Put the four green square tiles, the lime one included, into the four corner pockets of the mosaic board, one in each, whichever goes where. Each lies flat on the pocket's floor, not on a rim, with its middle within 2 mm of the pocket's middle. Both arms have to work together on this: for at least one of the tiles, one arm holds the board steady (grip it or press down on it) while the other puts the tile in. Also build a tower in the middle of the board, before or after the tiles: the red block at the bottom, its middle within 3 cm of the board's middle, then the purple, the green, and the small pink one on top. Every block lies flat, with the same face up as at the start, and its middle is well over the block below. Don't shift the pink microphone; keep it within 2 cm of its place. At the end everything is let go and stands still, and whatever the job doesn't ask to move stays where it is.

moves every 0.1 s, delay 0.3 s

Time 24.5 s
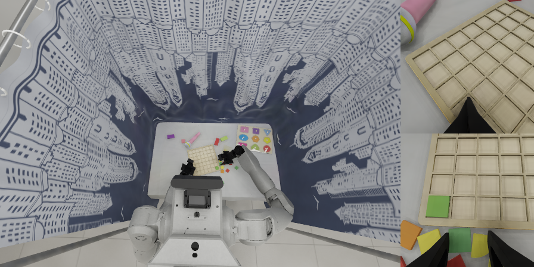C568 R539846326440576476470505595040e619789242 L487845327537558573589500455000e434801184

R501493498e508493502 L499503498
R504497497 L500503498
R502499495 L500503498
R501500495 L499503498
R501502497500500500494 L499503498
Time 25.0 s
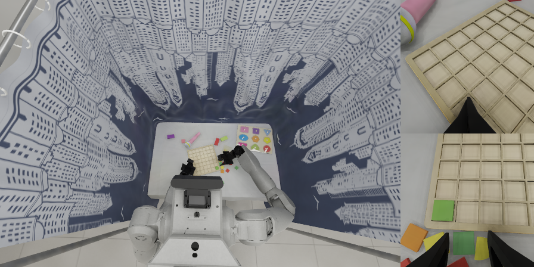C568 R539844325440576476469506595040e621787243 L487845327537558573589500455000e434801184

R501505497499501500494 L500503498
R501504498 L500503498
R500502498 L499503498
R501501498 L499503498
L499503498
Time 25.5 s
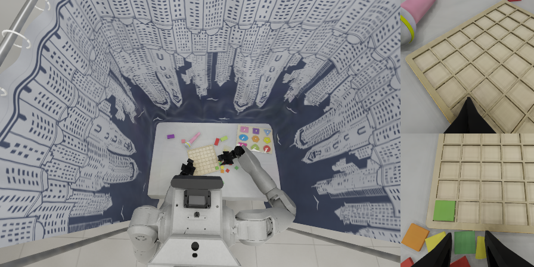C568 R538843324440577476469505595035e621787242 L487845327537558573589500455000e434801184

R500501498 L500503498
R500501498 L500503497
L499503498
L499503498
L500503498
L500503497
L499503498
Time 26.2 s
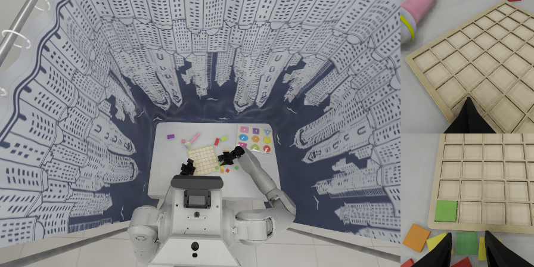C568 R539844324440576476469506595035e621787242 L487845327537558573589500455000e434801184

L499503498
L500503497
L500503498
L499503498
R499503502 L499503498
R498506503 L500503498
R499506504 L500503498
R499505502 L499503498
R500503501 L499503498
R500502502 L499503498
R500501502 L500503498
L500504497
R500501503 L499503498
